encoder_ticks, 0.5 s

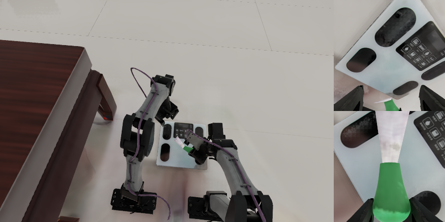R joints 6 69 40 -45 -25 -50, 224 -77 109, 21 44 -87, 86 -50 -5, 34. L joints -13 115 105 -85 11 -58, 346 58 163, -13 -16 -98, 71 -70 2, 55. Camera -85 36 931, 54 3 -84, 9 -100 2
2112,2835,2502,1540,1768,1479,34,1899,3357,3241,1083,2168,1391,55

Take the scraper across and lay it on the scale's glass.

2220,2864,2521,1636,1843,1649,0,1875,3304,3153,1089,2259,1261,56
